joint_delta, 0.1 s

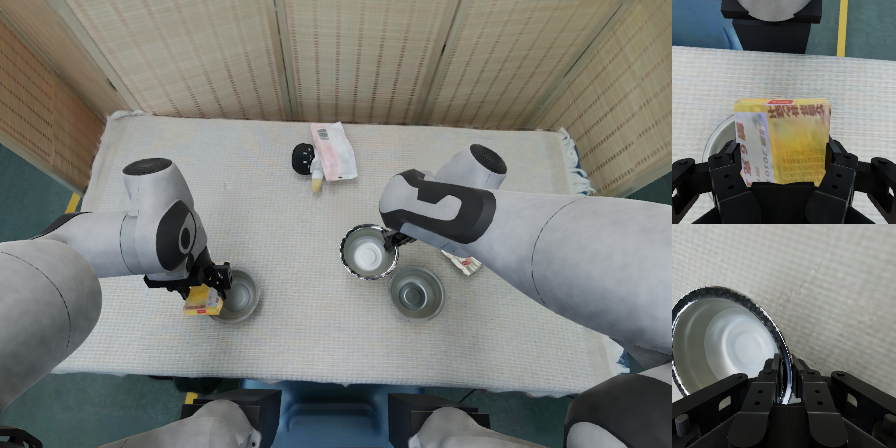R joints -9 4 20 -146 31 142 -80, 413 -121 103, -13 32 -94, 32 -88 -35, 7. L joints 17 -10 -11 -156 -1 122 138, 278 287 123, -42 -3 -91, -7 100 0, 62. Camera 143 7 875, 38 1 -92, 3 -100 1

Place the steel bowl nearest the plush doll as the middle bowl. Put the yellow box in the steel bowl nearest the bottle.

R524474521466525524520493 L479460487459473508490459
